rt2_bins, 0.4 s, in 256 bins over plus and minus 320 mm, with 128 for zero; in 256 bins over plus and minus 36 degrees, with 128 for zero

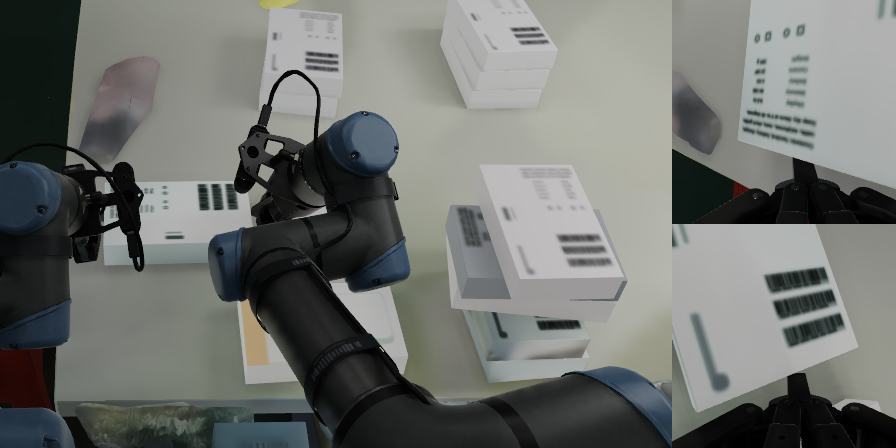R 939 -93 39, 49 32 -81, 87 -27 42, 0. L 928 131 36, 66 -15 -73, -75 -15 -65, 1. Camera 6 0 924, 71 -15 -69, -11 -99 11

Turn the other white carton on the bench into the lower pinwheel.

0 128 127 137 128 128 128 255 128 129 128 128 128 128 254
